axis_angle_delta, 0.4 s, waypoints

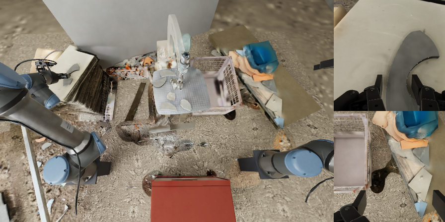R 375 -616 687, 45 -2 -89, 0 -100 3, 87. L 608 755 371, 70 0 -71, -1 -100 0, 42. Camera 1 74 1143, 38 -2 -92, -3 -100 1

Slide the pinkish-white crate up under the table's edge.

left position: -0.1 0.0 1.7; rotation: -0.59 0.72 0.35 0.1; gripper: 8.2
